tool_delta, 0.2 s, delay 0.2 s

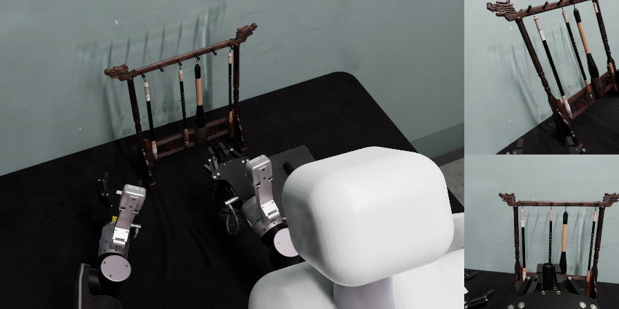R -36 945 805, -53 -18 83, 84 -1 54, 17. L -252 1059 811, -4 8 100, 93 38 0, 68. Camera 1179, 0 76 64, 100 1 0

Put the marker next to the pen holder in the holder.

R443503484500499499483
